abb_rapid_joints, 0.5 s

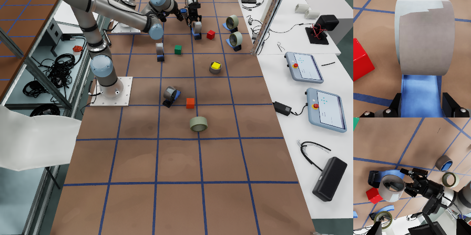R joints 108 -90 124 -167 -59 -173, 449 60 291, 38 68 -63, -51 72 47, 88. L joints -70 -117 -117 -43 47 101, 577 242 43, 14 -67 -73, -98 -20 0, 54. Camera 430 -1154 989, -1 50 -86, 100 0 -1
T_ROB_R: MoveAbsJ [108.3,-89.7,123.7,-166.5,-58.8,-173.1], vmax, fine, tool0;
T_ROB_R: g_MoveTo 88.3;
T_ROB_L: MoveAbsJ [-70.4,-117.4,-116.5,-43.3,46.8,101.1], vmax, fine, tool0;
T_ROB_L: g_MoveTo 53.9;

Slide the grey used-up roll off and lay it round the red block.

T_ROB_R: g_MoveTo 88.4;
T_ROB_L: MoveAbsJ [-71.7,-111.9,-119.6,-41.9,47.5,95.0], vmax, fine, tool0;
T_ROB_L: g_MoveTo 13.6;
